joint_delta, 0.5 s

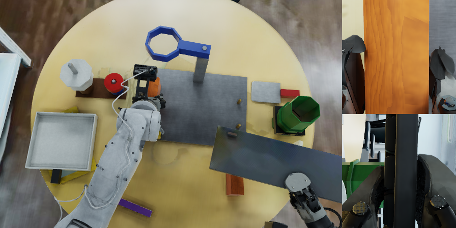R joints -127 -23 83 -105 -132 42 -10, 338 -282 170, 82 58 -1, 0 1 100, 22. L joints 65 -96 -75 -79 92 18 -57, 552 139 66, 64 3 -77, 5 -100 -1, 44. Camera 221 22 918, 31 5 -95, 16 -99 0

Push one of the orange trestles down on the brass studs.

R500500500500500500500478 L496510512525478510524456
